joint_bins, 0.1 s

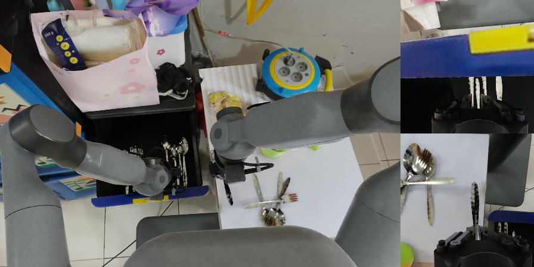R joints 66 71 -119 121 4 17 -38, 309 -102 62, -5 -1 -100, -12 99 0, 10. L joints 157 74 -60 -96 29 18 21, 397 53 -165, 27 -23 -94, 8 97 -21, 18. Camera 102 -17 976, 36 -2 -93, -6 -100 0

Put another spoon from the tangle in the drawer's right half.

128 128 128 128 128 128 128 0 128 128 128 128 128 128 128 55
